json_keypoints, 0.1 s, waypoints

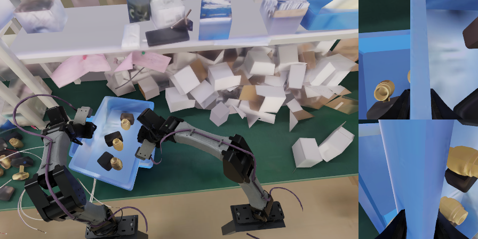R 309 160 189, 22 57 -79, 19 77 61, 24. L 398 390 198, 60 -21 -77, -26 -96 6, 16. Camera -105 14 965, 55 -3 -83, -9 -100 -2
{"right": {"points": [283.1, 91.1, 284.0, 305.2, 142.9, 175.9, 313.7, 176.6, 202.6]}, "left": {"points": [326.5, 414.7, 290.2, 393.8, 372.1, 198.6, 403.0, 407.0, 196.4]}}

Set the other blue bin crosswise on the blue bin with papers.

{"right": {"points": [308.0, 104.7, 319.7, 340.7, 180.3, 231.8, 343.2, 193.9, 246.7]}, "left": {"points": [353.6, 440.8, 316.1, 437.9, 406.5, 237.3, 443.7, 425.6, 237.7]}}
